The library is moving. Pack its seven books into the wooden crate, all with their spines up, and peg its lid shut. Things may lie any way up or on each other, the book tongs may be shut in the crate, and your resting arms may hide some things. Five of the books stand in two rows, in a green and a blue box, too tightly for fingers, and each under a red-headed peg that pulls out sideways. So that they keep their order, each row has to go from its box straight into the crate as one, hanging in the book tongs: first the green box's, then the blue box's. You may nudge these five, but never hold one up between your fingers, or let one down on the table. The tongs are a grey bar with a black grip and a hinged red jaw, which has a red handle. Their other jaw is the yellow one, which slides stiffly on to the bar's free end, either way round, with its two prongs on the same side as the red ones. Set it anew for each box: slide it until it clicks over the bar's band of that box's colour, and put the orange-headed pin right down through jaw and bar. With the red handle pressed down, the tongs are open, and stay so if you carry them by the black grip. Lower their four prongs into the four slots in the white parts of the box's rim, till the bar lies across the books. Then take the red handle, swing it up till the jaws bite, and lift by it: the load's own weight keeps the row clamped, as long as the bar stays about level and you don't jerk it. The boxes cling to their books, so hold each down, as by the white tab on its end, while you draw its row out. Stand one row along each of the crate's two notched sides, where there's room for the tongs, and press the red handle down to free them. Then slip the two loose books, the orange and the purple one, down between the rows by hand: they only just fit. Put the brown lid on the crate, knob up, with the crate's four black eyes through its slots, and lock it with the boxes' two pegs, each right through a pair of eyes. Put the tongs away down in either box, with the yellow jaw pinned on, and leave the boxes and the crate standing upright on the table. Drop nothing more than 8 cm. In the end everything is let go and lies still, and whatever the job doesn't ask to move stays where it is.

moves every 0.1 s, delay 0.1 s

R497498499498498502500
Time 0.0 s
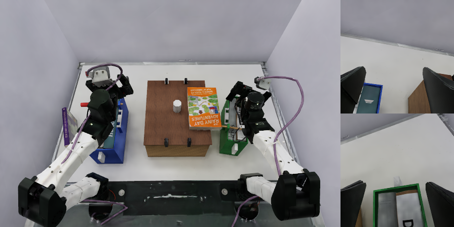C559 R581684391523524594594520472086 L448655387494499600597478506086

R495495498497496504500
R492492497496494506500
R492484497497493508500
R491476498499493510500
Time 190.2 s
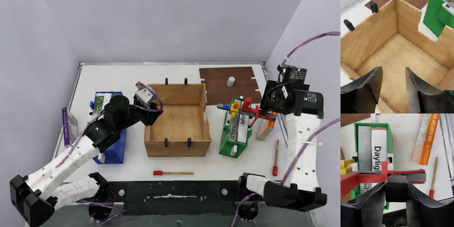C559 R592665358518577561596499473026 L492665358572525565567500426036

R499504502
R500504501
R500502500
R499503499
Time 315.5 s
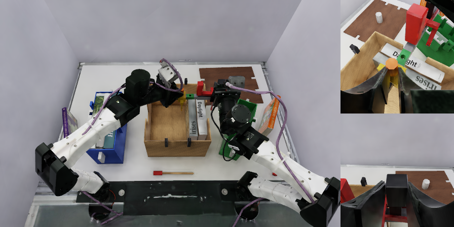C559 R546646375501488599600499499026 L513654368584522549551497414015

L500500500500500500521
hold
R503501500
R503501500
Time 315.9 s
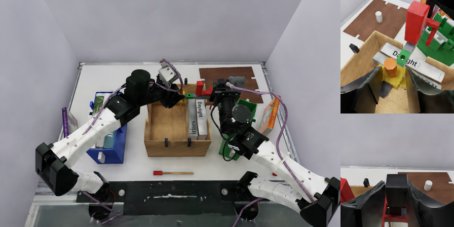C559 R545645375499487599600500501026 L513654368584522549551497414036

R502501500
R502501500 L488495493
R502501500 L476493487
R502501500 L462489487501496499500
R502501500 L452485489502493499500
R502501500 L456482493503492498500
R502501500 L457483497504490498500
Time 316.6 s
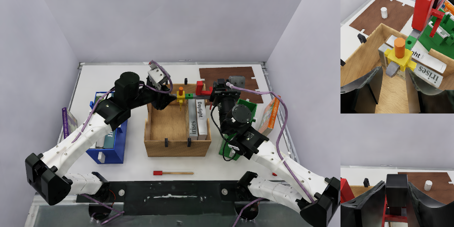C559 R545645375499487599600500501026 L501651366581521555556497417036

L457488500503489498500
L453491503503486499500
L462491503502488499500
L462488502504487498500
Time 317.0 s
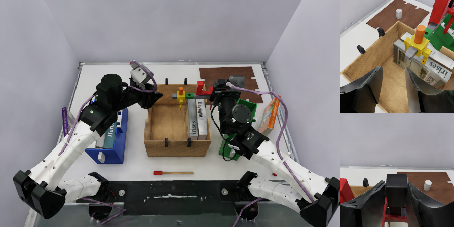C559 R545645375500487599600500500026 L488648367574518564566498425036

L460488502504487498500
L452489503504484498500
L461488503504487498500
R488499503 L462487502504486498500
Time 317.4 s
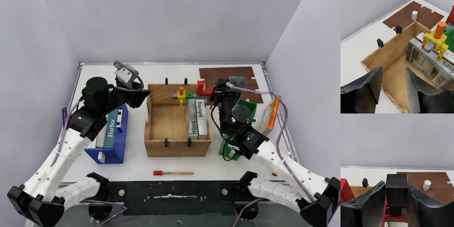C559 R545645375500487599600500500026 L476645368566514574575500434036

R477496506499499500490 L461490502504485498500
R468494508 L456492504504483498500
R460494510499498500490 L453491504504481497500
R459493509 L455488503505482497500
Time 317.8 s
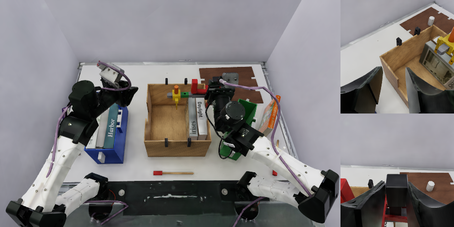C559 R537644377498489599600498502026 L465643369555510583583500445036

R457490509500499502490 L455488504505482498500
R470491506 L467491504504486498500
R470492505501500503490 L467492502504486499500
R469493504501501503490 L466493500505485499500
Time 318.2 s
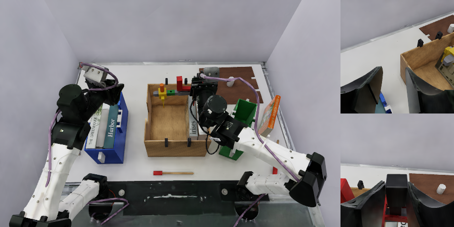C559 R525642380496490599600497504026 L454641371542507591591500458036

R459493505501501502490 L457491500506482499500
R465496504 L466489499506486499500
R466498502 L466488497506486499505
R467498501501503502490 L466489496506485500505
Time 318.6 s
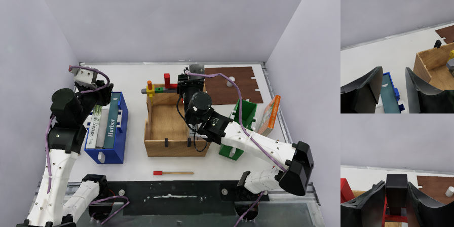C559 R513641381495490599600497505026 L444641371529504596596501471037

R460495501501503503490 L459492494506482500500
R466497500502501503490 L468491494506486500500
R466501497501501501490 L467491494506485500500
R467502496 L466491494506485500500
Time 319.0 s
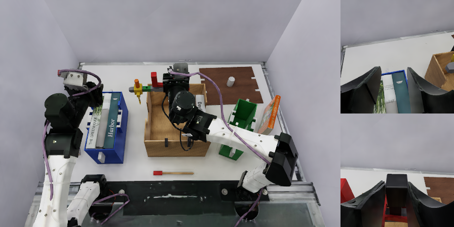C559 R502640381496489599600498504026 L434641369515501599599501485040

R459499495501503501490 L460491492506482499500
R466500494 L468492494505486499500
R466504492500502500490 L469490493505486499500
R468505492 L468490492505485500500
